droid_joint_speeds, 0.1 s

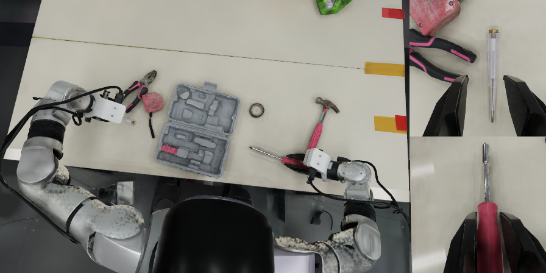R joints -16 -60 27 39 32 -30 76, 216 -212 23, 17 79 -59, 98 -22 -2, 20. L joints -49 72 -57 40 -8 -32 -63, 275 290 60, 15 -26 -95, -96 17 -20, 32. Camera 96 16 755, 21 2 -98, 14 -99 1

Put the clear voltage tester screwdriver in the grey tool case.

[0.00, 0.00, 0.00, 0.00, 0.00, 0.00, 0.00, 1.00, 0.01, 0.01, 0.00, -0.04, -0.01, 0.02, 0.00, 0.61]
